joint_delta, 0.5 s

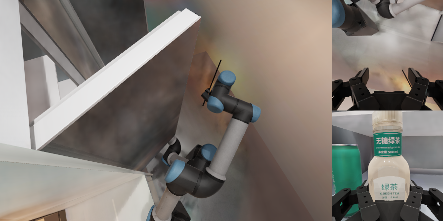R joints -189 59 -99 -139 -25 0, 674 1 403, 57 82 0, 82 -57 0, 56. L joints -271 -50 26 -67 -90 -153, 124 -487 644, 0 0 -100, 89 -46 1, 70. Camera 200 10 1546, 16 -35 -92, -91 -42 0

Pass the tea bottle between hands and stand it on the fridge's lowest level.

R500506503492500500461 L500500500500500500501
